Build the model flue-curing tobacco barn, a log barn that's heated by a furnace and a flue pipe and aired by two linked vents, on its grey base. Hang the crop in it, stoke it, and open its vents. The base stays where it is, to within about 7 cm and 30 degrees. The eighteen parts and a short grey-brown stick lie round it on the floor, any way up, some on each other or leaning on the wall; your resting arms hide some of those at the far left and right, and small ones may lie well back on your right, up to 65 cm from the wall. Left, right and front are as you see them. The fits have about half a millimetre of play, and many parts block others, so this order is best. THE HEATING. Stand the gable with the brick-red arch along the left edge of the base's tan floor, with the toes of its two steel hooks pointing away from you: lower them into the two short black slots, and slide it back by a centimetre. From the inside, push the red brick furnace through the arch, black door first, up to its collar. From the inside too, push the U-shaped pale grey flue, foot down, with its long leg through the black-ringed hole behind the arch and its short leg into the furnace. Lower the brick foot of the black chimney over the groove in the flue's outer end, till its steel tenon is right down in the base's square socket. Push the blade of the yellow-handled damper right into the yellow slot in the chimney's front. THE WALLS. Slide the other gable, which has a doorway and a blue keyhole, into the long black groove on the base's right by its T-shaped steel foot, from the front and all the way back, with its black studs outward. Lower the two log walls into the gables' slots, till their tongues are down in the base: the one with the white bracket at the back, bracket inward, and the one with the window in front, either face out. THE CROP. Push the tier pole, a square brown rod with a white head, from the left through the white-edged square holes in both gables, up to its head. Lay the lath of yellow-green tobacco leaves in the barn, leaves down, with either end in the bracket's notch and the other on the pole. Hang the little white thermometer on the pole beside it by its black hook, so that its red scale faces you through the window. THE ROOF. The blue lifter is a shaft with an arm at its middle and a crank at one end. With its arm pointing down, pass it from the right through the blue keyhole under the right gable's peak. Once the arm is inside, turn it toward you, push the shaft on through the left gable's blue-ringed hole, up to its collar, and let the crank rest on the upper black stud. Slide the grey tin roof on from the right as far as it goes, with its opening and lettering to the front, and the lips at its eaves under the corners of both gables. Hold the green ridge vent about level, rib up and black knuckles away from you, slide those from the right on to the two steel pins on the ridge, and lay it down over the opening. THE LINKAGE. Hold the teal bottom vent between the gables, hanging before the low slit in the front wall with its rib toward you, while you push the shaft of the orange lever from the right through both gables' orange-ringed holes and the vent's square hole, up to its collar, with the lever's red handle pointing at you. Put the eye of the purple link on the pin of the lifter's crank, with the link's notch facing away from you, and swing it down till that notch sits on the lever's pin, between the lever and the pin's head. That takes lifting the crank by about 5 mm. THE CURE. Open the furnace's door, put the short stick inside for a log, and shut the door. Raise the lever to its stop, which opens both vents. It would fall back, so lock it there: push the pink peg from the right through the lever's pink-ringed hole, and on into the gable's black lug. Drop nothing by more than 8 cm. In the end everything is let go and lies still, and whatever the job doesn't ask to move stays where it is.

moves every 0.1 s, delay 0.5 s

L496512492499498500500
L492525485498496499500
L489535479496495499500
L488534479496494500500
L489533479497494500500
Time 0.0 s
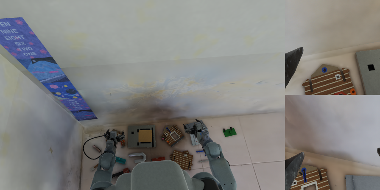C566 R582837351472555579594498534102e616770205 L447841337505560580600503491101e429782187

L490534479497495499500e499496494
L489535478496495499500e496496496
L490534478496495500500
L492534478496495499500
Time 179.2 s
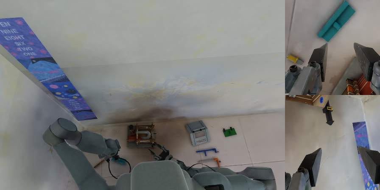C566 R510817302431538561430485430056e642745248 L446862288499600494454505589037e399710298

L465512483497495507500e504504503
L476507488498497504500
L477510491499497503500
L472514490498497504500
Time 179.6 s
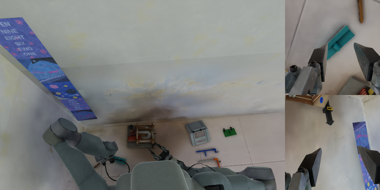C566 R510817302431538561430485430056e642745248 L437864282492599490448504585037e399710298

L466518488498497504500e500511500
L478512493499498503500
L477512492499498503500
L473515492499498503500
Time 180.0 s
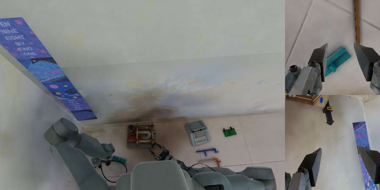C566 R510817302431538561430485430056e642745248 L426868278486598488444502583037e400712298

L468517489498498503500
L478512493498498502500
L481510494499498502500
L482510495
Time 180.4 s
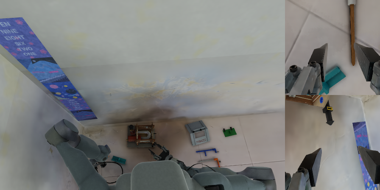C566 R510817302431538561430485430056e642745248 L417873275483597486441501581037e399716298

L482509493499499502500
L485507495
L489506495499498501500
L491504496
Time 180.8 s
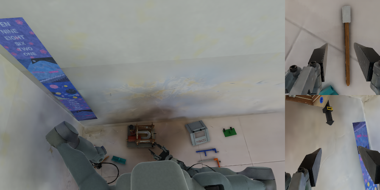C566 R510817302431538561430485430056e642745248 L407879272480597484439501579037e398720297

L492503496
L492504496500499501500
L492504496
L492504496499499502500
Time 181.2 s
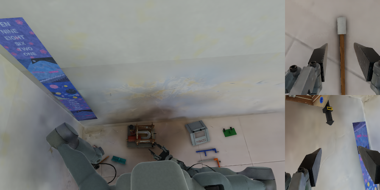C566 R510817302431538561430485430056e642745248 L402882271479596483438500579037e398722296

L494502497
L498500498
hold
hold
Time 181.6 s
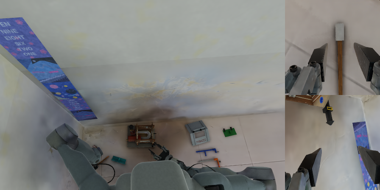C566 R510817302431538561430485430056e642745248 L399884270478596483437500578037e397723295

hold
L499508497
L497514496
L497513495500501500500
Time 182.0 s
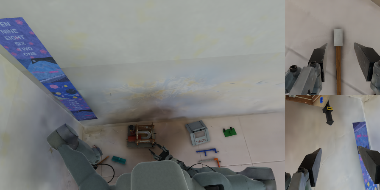C566 R510817302431538561430485430056e642745248 L398884269477596482437499578037e398725295

L497511497
L498511499
L498510499
L499505499
L499505499
L499506500
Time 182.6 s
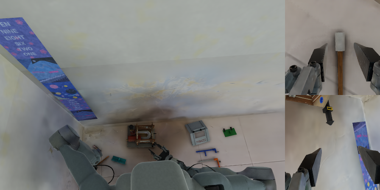C566 R510817302431538561430485430056e642745248 L397889268477596482437499578037e398729295

L499508499
L499508499
L500505499500500499463
L500502500500500499463
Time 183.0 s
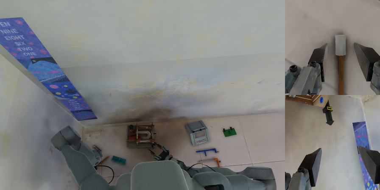C566 R510817302431538561430485430056e642745248 L396892267476596482437499578037e399732295

L499500500500500500475
L499500500500500500487
L499500500500500500487
L499500500500500500487
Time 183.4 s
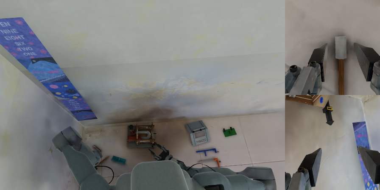C566 R510817302431538561430485430056e642745248 L396894267477596482438500578026e399734295

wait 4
L500490500
L500479500
L507474510500504500490
L515473520500509500490
L522486529501512500490
L523498531501512500490
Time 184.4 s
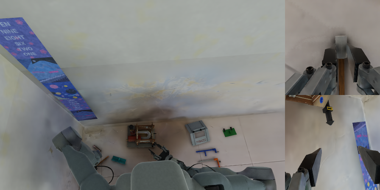C566 R510817302431538561430485430056e642745248 L396893267477596482437500578014e399732295

L521504527500511499490
L520505527500511499490
L518505526500511500490
L519504525500511500490
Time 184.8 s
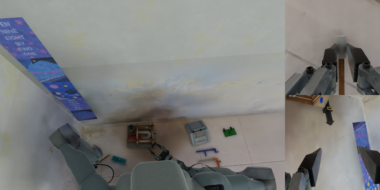C566 R510817302431538561430485430056e642745248 L400884274475596485446499584014e401725298

L511503515500506500490
L509502512500505500490
L509502512500506500490
L510502513500505500490
